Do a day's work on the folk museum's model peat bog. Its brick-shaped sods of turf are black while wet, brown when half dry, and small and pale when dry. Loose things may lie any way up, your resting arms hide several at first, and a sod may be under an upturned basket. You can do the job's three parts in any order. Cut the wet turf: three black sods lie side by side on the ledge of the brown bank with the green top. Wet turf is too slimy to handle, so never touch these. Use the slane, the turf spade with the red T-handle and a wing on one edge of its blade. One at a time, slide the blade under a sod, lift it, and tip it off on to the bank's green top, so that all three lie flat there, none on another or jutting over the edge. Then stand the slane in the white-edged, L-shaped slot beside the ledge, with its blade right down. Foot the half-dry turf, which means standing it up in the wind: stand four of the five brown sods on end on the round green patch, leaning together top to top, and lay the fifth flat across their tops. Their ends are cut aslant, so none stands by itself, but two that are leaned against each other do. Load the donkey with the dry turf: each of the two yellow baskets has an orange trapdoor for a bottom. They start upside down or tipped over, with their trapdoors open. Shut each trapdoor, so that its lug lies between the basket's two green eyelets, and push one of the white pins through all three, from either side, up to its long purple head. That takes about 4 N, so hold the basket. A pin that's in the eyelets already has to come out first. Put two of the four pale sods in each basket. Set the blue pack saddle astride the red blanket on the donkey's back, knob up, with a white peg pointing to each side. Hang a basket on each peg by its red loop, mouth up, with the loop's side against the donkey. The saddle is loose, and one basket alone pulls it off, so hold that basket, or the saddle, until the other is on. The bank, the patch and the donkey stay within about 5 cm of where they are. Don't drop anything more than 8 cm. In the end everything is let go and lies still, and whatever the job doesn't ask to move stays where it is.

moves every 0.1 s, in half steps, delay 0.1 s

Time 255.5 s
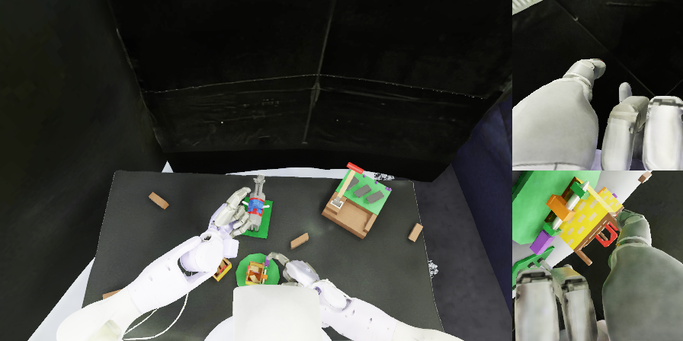C562 R516806314420560502491491401084e621752251 L496734356570447548520579558031e403738262

L518474460532510525500e487482494
L517478461528510520500e489482495
L516484468523508516500e491486496
L514488471520508514500e493488496
L510490476516506512500e493490496
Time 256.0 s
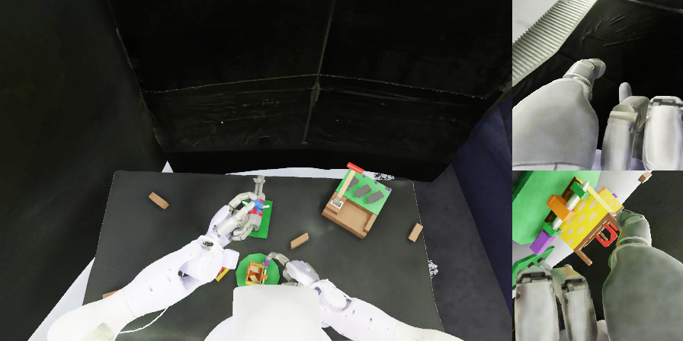C562 R516806314420560502491491401084e621752251 L501729346583452528511564576031e400734261

L506494483512504508500e495494497
L504496491506502505500e498496499
L502496496e498498499
hold
hold
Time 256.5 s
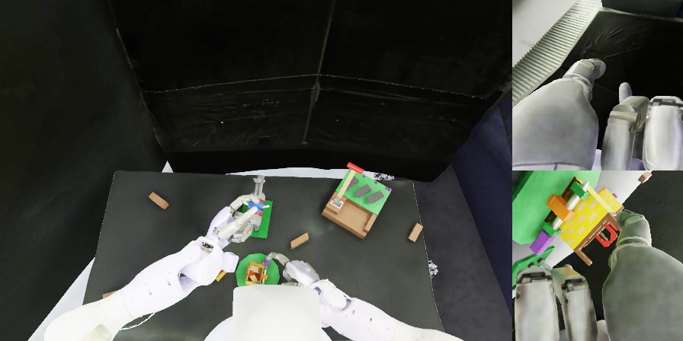C562 R516806314420560502491491401084e621752251 L502727343586455523510559580031e400733261

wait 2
L501500498e500500500
L503500495505502503500e500500500
L506500492510504507500e499498502
L508500488513506509500e499494502
L510500485516506512500e499494502
L513502482522508515500e499492502
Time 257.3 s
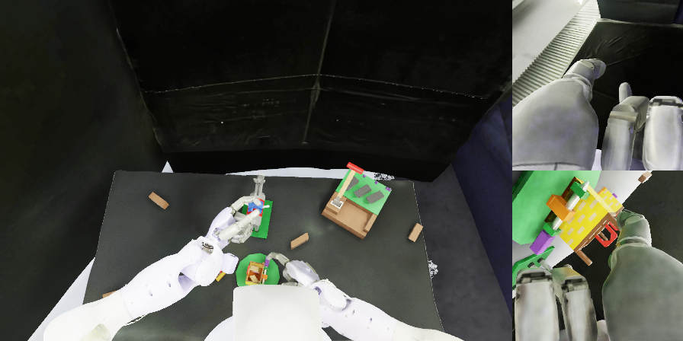C562 R516806314420560502491491401084e621752251 L504727341589459517509553584031e399732261

L515506478524510519500e498490504
L515508474527512522500e496490503
L517514470528512525500e497488501
L518522469529514528500e496488503
L517528466531516528500e496488503
